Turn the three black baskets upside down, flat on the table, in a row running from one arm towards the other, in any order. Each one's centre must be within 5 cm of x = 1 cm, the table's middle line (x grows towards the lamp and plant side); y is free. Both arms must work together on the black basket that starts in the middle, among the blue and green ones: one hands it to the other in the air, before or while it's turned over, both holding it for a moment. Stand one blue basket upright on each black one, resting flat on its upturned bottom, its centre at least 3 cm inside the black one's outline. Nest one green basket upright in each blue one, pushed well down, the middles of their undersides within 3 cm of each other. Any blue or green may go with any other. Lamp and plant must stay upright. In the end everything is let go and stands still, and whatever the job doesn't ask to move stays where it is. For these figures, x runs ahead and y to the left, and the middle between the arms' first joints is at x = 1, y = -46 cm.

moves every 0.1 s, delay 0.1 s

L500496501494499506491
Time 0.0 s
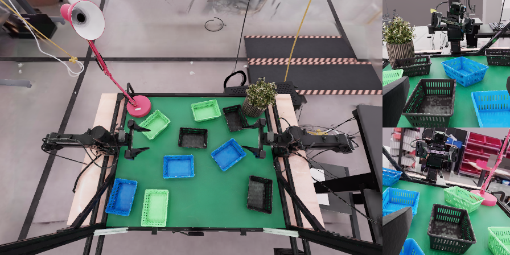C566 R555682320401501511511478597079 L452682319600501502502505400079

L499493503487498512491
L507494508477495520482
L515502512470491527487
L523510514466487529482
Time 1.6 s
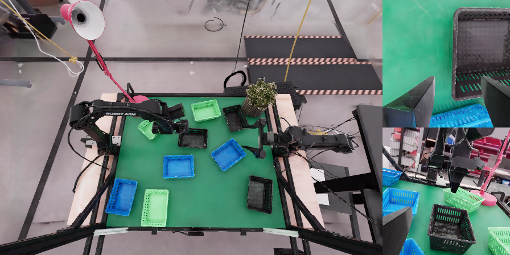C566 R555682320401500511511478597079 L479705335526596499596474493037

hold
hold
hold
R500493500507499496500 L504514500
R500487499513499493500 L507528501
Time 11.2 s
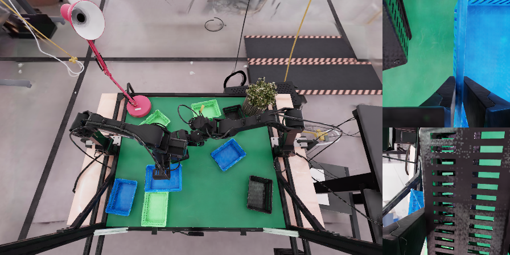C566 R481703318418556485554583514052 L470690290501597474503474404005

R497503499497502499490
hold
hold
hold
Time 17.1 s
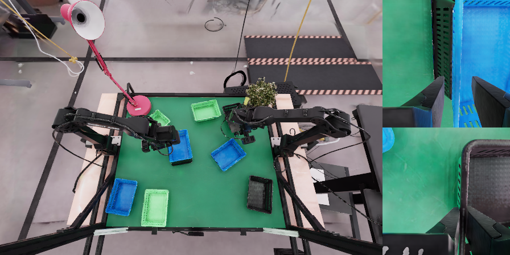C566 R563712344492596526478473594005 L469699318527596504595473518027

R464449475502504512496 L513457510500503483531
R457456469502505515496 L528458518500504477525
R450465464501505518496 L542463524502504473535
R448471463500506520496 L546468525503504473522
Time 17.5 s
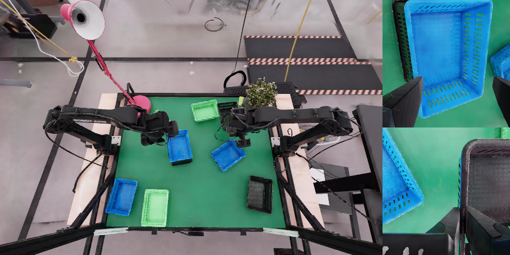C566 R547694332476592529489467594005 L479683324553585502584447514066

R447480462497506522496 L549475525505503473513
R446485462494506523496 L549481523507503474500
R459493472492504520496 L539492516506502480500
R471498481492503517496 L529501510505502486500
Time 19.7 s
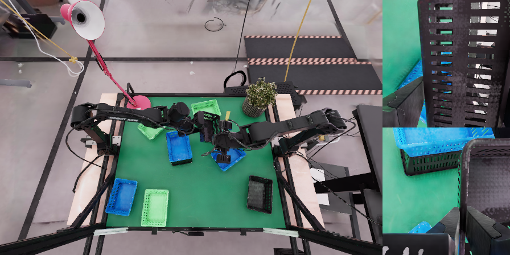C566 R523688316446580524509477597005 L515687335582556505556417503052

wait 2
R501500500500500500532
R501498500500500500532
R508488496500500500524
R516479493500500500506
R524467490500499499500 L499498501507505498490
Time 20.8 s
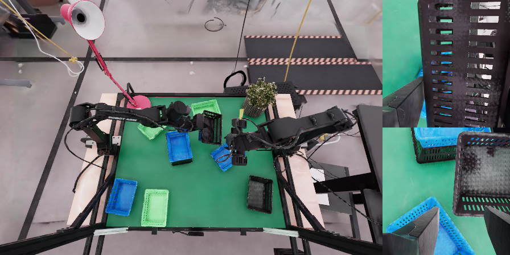C566 R539675308452585522497473596035 L515686336586551503548420464052

R538545471508477476500 L506499509544525492490
R535557473508477475500 L508501510545524492490
R531560478508478475500 L509502509545523492490
R520551486507482481500 L509503510546521491490
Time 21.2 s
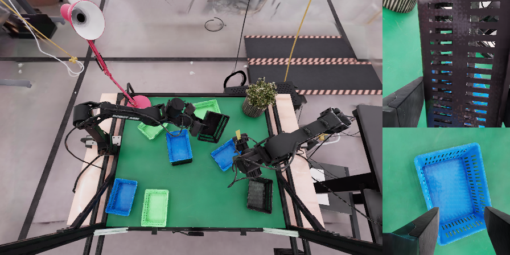C566 R552695298476595521458471586035 L518686340591541498519455413052

R511540494505487486500 L509503509547520490490
R504520499502494493500 L508504508546518490490
R502507500501498497500 L508505508546516491490
L506506505536512493490
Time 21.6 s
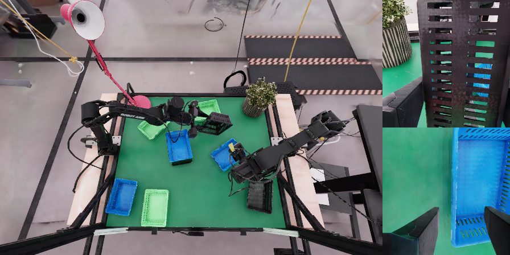C566 R555705296485596522445473579035 L522687343595530494489516402052

L503505503527508494490
L501503501513504497490
L500501500504501499490
hold
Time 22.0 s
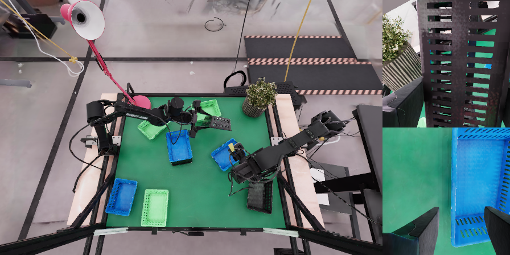C566 R555705296485596523445473579035 L523689343596527493483539410052

hold
hold
hold
R499514503
R497528506
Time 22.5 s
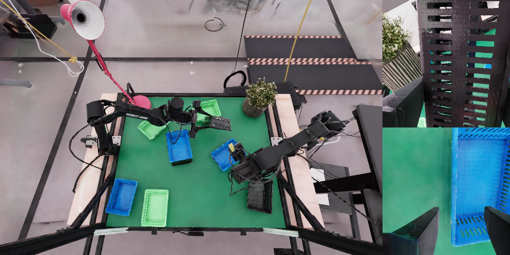C566 R555707296486596523445473579035 L523689343596527493483539410052

R497533507
R496531507
R497523506500500500482
R498516504500500500482
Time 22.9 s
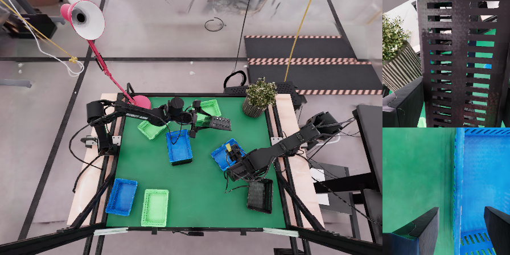C566 R553719299485596523445473579029 L523689343596527493483539410052

R499509501500500500471
R499505501500500500481
R499502501500500500493
hold
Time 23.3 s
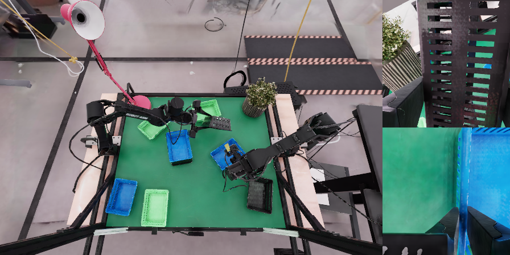C566 R553721300485596523446473579005 L523689343596527493483539410052

R502490498
R503480496
R509470481499490500496
R517466468499480500496
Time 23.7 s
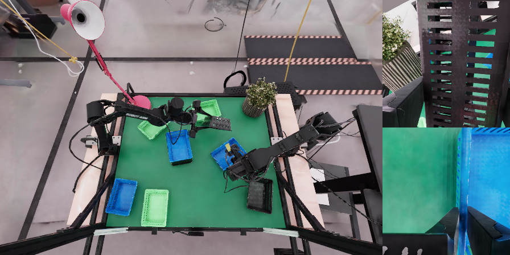C566 R555714297485596523443473577005 L523689343596527493483539410052

R523464458499472501496 L501493496508504502490
R525464456500470501496 L503488491516507504490
R524462457500469500496 L521492478529512505490
R522460460500469500496 L537500468537517506490
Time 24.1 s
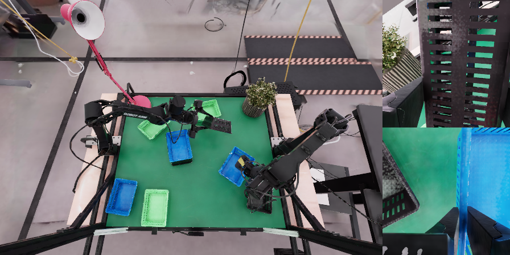C566 R565700280477596514416473548005 L526686340594533490473555421052

R515468471499475501496 L546511462541520506490
R510478481499480501496 L548518462540521506490
R504490492500489500496 L548525464538521504490
R502497497500496500496 L546527465537523504490
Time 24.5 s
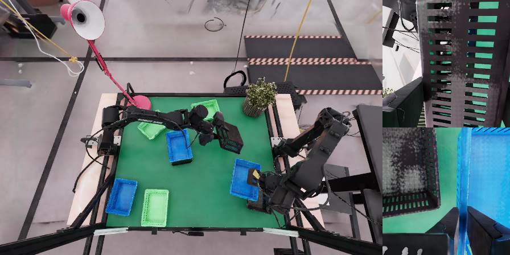C566 R569690271474596506406473521005 L544693324586548485450582474052

L532528477530519503490
L520524486523515502490
L509516495511508501490
L503504499504503500490
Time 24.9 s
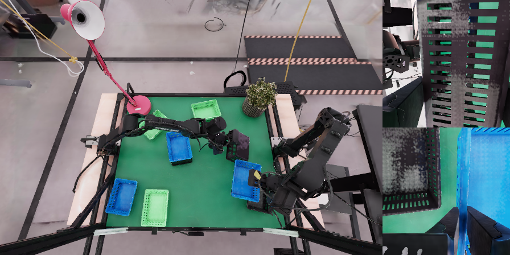C566 R569690271474596507406473522005 L553704317580557482445582514052

hold
hold
hold
hold
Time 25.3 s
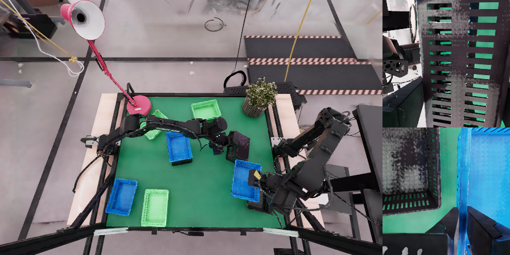C566 R569690271474596507406473522005 L554703317580557482445582514052

L500508498
L500516496
L500518497
L500517499
L501509500
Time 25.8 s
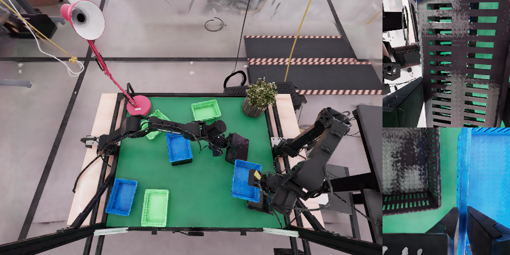C566 R569690271474596507406473522005 L553709316581556482445583514052

L501505500
L499502500500500501528
L498502501499500501528
L497502501500500500519
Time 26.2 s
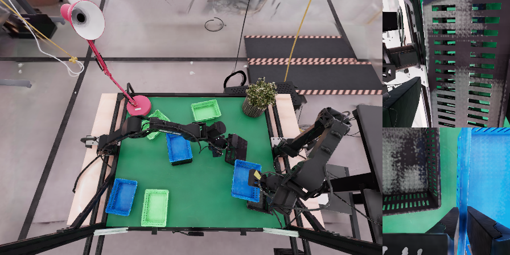C566 R569690271474596507406473522005 L553711316580557482444582513076

L496503502
L492507502
L487511503
L485512505
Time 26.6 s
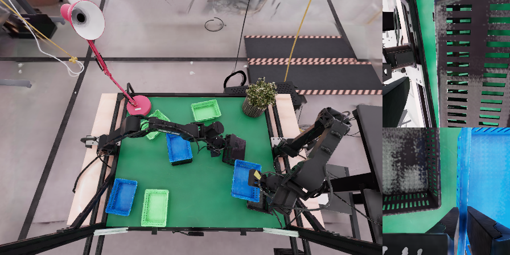C566 R569690271474596507406473522005 L550714317580557482445582513078

L485513504
L489509504
L491507502
L487501502
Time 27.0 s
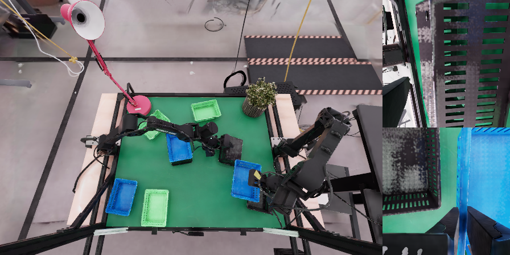C566 R569690271474596507406473522005 L545717319580557482445582513078

L482496504
R500492506 L484478506499498504494
R499485511 L488462507498495508494
R496488532500500499496 L482457521495490516485
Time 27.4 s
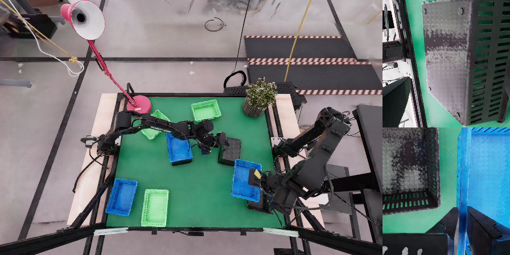C566 R569687273473596506407473523005 L539709321577561483440579510073

R494496549 L473464536492485522489
R492506561 L461472547491484523486
R491513562 L453483548492485522491
R491521560500500501496 L447492546492487520488
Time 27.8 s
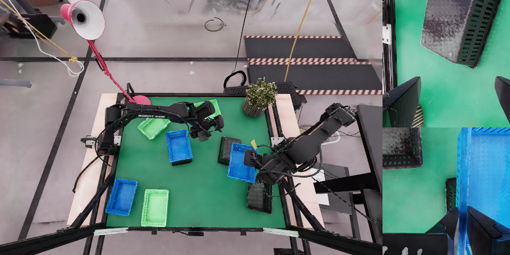C566 R566688296475596507406474523005 L525698337559580490419558489055

R492526558500500502496 L444496546491487518493
R494527541 L442501543491487517490
R496524524501499502496 L441503541491487517493
R498514509 L440507538490487517491
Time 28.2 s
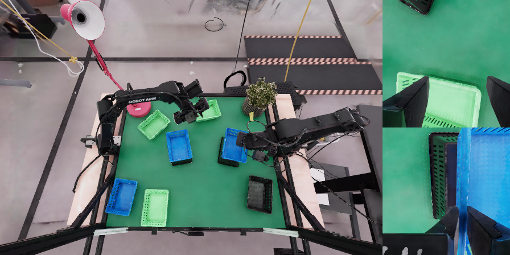C566 R563698313472596507407471523005 L502697355539591489412534467043

R499505504 L438510536489487516494
L437513532489487516500
L437516529488486517500
L438521521485484519500
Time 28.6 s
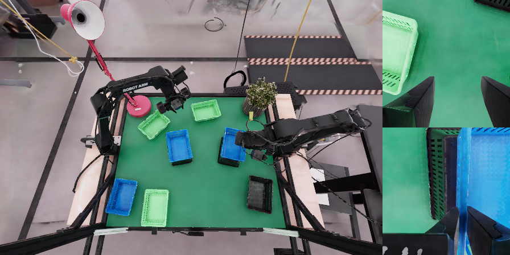C566 R563700314472596508407471522005 L480700367523595481415511449037

L439524515483482520500
L457521504484484517500
L475516497486486514500
L491508496492493508500
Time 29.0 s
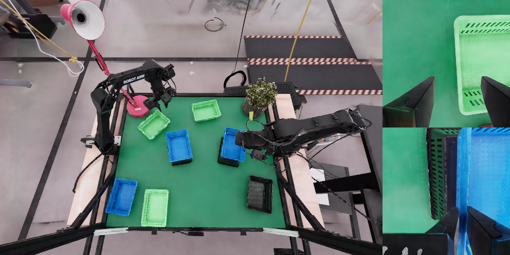C566 R563700314472596508407471522005 L459708371505592462431476431037

L498503499498498503500
hold
hold
hold
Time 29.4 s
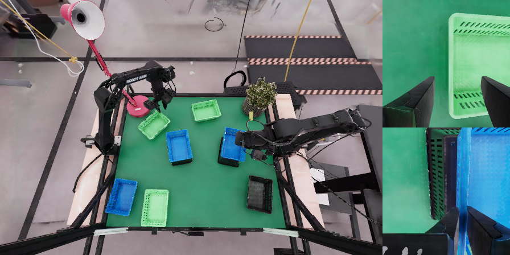C566 R563700314472596508407471522005 L458709370503592461434472431037

hold
hold
R501508499499499500496 L500510497
R502516499498498500496 L501521494
R501517499 L501525492
